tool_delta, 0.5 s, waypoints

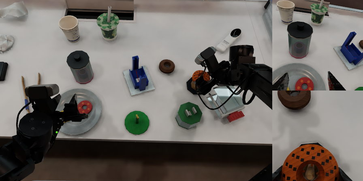R 255 668 407, -33 82 46, 80 -1 60, 64. L -188 555 268, 16 38 91, 97 -21 -8, 49. Camera 737, 2 88 47, 100 -2 0

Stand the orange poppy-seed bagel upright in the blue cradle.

R541482455512514492495 L507623539484457472499
